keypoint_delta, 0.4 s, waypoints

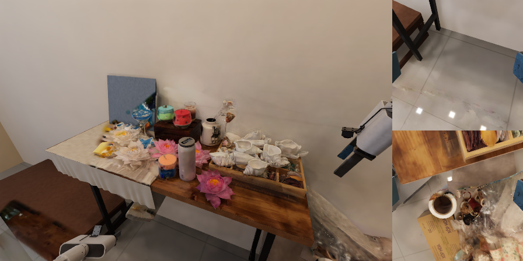R 432 320 398, -19 97 16, 66 0 75, 94. L -405 786 467, 0 67 74, 100 0 -1, 94. Base. Head 0 28. Camera 523, 0 47 88, 100 0 0

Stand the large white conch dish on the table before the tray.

R500500500 L500500500 B518492512
